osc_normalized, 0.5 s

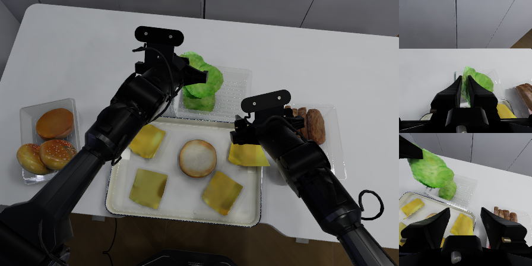R 415 -88 152, 64 23 -73, 34 -94 1, 69. L 508 83 188, 73 -16 -67, -11 -99 11, 13. Camera 156 11 759, 33 3 -95, 11 -99 1

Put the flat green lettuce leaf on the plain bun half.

[0.000, 0.000, 0.000, 0.000, 0.000, 0.000, -0.40, -0.002, 0.076, -0.005, -0.002, -0.003, 0.011, 0.85]
